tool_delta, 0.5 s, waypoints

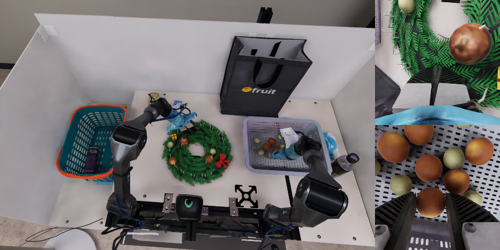R 438 924 385, 4 97 26, 98 -9 17, 34. L 31 941 520, 60 80 -4, -80 58 -15, 0. Camera 974, 1 86 51, 100 -1 0

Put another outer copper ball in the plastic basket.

R499501510500500500516 L503525517494502498500
